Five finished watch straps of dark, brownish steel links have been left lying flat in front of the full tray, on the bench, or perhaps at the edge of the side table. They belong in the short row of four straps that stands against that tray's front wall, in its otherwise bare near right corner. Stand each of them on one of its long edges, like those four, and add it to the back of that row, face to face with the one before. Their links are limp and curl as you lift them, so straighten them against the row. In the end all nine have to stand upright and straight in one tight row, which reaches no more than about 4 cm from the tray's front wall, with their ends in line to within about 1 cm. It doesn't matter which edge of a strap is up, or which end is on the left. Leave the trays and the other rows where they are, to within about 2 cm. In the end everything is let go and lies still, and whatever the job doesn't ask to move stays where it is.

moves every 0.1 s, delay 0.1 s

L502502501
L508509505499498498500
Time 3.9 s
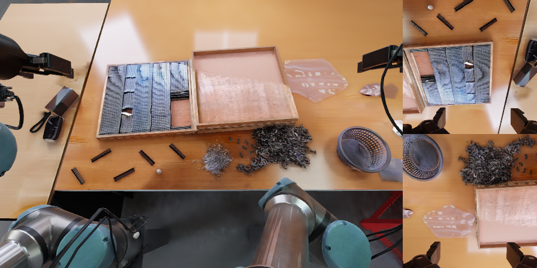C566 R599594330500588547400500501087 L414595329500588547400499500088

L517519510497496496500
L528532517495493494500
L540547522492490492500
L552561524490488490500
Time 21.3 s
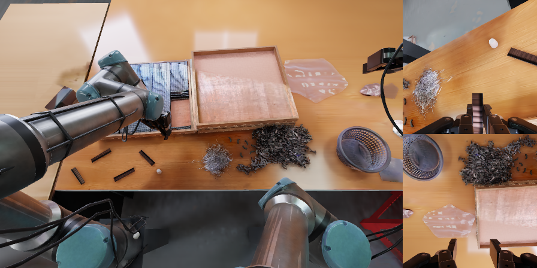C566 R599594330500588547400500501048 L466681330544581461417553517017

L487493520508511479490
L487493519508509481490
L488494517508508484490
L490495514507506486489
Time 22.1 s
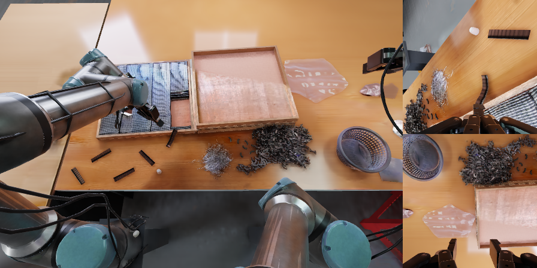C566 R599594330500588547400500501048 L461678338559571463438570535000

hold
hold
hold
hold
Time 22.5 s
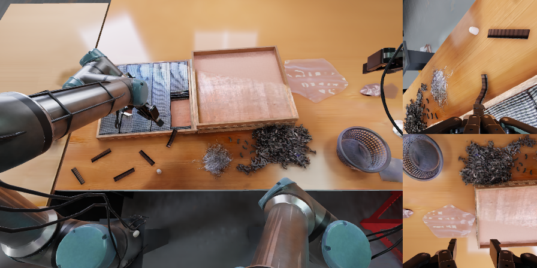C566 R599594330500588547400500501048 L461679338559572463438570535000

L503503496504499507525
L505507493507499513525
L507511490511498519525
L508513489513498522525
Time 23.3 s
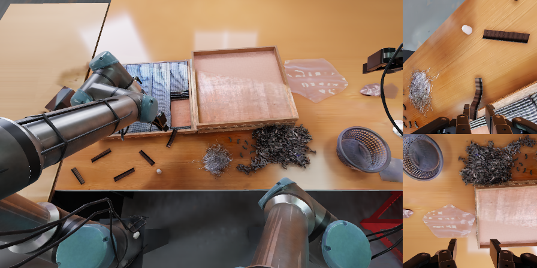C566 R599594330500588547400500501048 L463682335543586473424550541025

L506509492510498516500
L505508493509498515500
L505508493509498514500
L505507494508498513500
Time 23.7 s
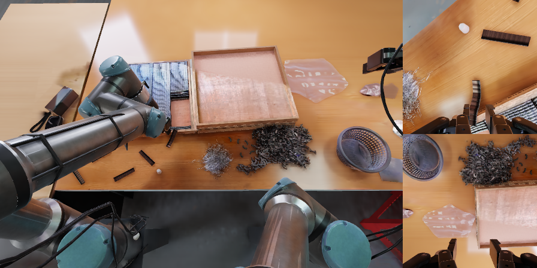C566 R599594330500588547400500501048 L464684333531593481418536544025

L504507494507499512500
L504506495506499511500
L504505495506499510500
L503505496505499510500
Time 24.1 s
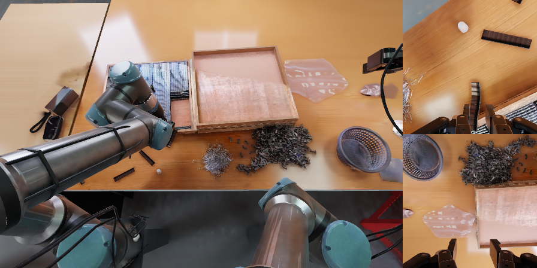C566 R599594330500588547400500501048 L465686331521597487414525544025

L503504496505499509500
L503504496505499508500
L502503497504499506500
L502503497504499506500
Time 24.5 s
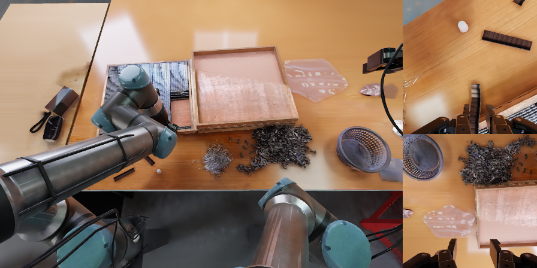C566 R599594330500588547400500501048 L466687330514599491412516545025

L502503498503500505500
L502503498503500505500
L502503498503500505500
L502503498503500505500
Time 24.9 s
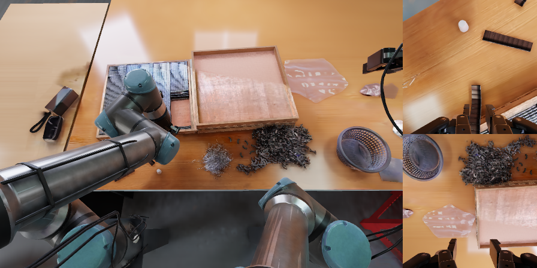C566 R599594330500588547400500501048 L467688330509599494411511545025

L502503498503499505500
L502502497503499505500
L501502497502499504500
L501502497502499504500
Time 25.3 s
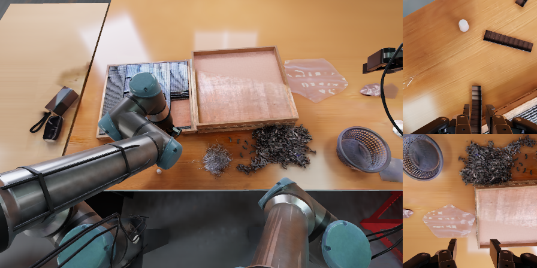C566 R599594330500588547400500501048 L467689329505600497411506545025

L501502498502500504500
L501503498503500505500
L501502498502500504500
L501502498502500503500
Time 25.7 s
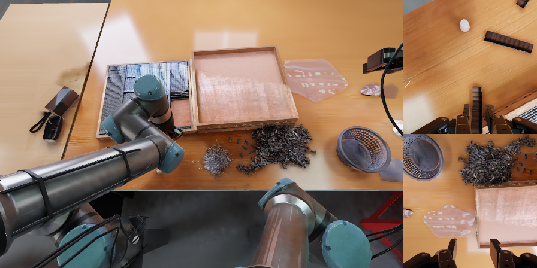C566 R599594330500588547400500501048 L467689329502600499410502544025

hold
hold
hold
hold
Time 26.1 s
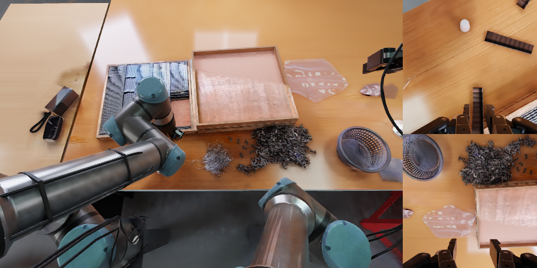C566 R599594330500588547400500501048 L468690328500600500410500544025

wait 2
L499503500500499500500
L498506499
L498506499
L498508498499498500500
L497508498
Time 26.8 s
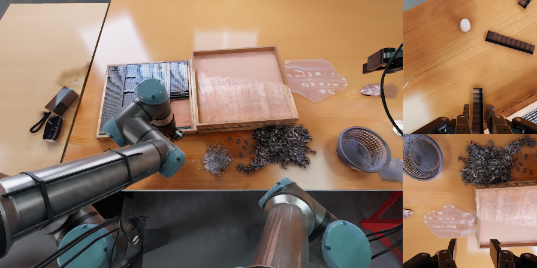C566 R599594330500588547400500501048 L468690328500600500410500544025

L497508498
L498508497
L498508497
L498508497500498500500
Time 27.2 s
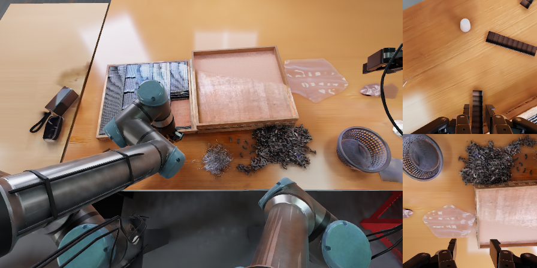C566 R599594330500588547400500501048 L467692328500600500410500543025

L498507498
L498507498
L498506498
L498506498
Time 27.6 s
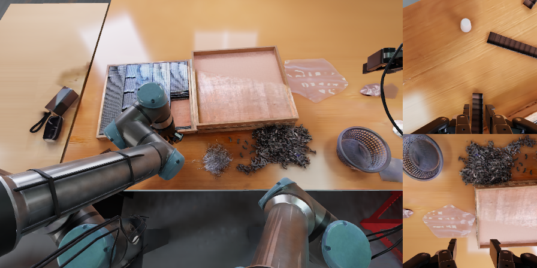C566 R599594330500588547400500501048 L467694327500600500409500542025

L499505499
L499505499
L499505499
L499505499
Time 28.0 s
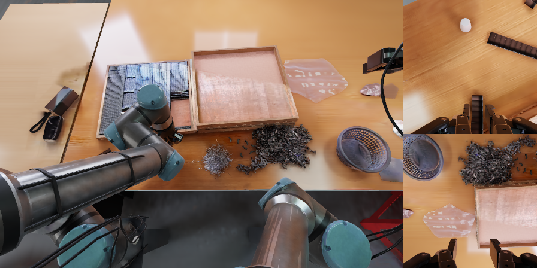C566 R599594330500588547400500501048 L466695327500600500409500541025

L499505499
L499505499
L500504500
L500504500
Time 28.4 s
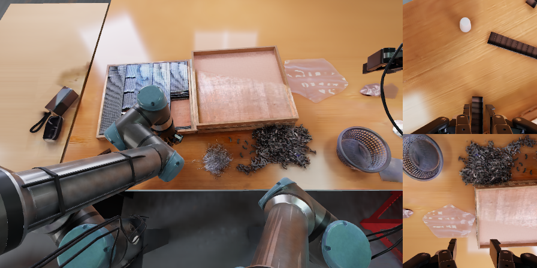C566 R599594330500588547400500501048 L466696327500600500409500541025

L500504500
L500504500
L500504500
L500503500
